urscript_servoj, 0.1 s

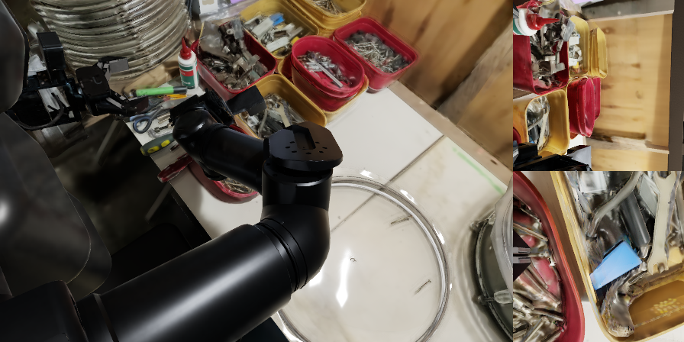R joints -72 -4 117 -93 -149 -27 -74, 360 64 36, 28 -14 -95, -24 -97 7, 3. L joints 71 11 7 -152 10 4 -1, 261 231 222, 96 -12 -24, -12 -99 1, 107. Camera 167 -280 761, 26 34 -90, 80 -60 0
servoj([-1.2485, -0.0659, 2.0504, -1.6276, -2.5953, -0.4697, -1.2948]) # right
rq_move(247) # right
servoj([1.2319, 0.1888, 0.1184, -2.6465, 0.1782, 0.0676, -0.0144]) # left
rq_move(0) # left

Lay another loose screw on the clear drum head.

servoj([-1.2660, -0.0754, 2.0403, -1.6599, -2.6017, -0.4734, -1.3148]) # right
rq_move(255) # right
rq_move(2) # left
